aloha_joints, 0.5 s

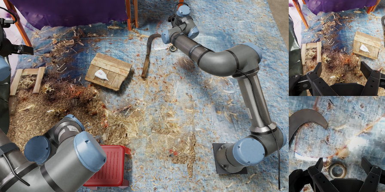R joints -64 -149 -54 -58 89 8, 842 -214 50, 16 5 -99, 29 -96 0, 87. L joints -44 -53 -111 -85 70 41, 370 530 477, 48 -1 -88, -1 -100 1, 88. Camera -152 17 1143, 44 -2 -90, 1 -100 2
[-0.777, -0.924, -1.941, -1.485, 1.223, 0.721, 1.00, -1.114, -2.602, -0.934, -1.006, 1.550, 0.147, 1.00]

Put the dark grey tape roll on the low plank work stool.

[-0.777, -0.924, -1.941, -1.485, 1.223, 0.721, 1.00, -1.100, -2.525, -1.075, -0.942, 1.548, 0.153, 1.00]
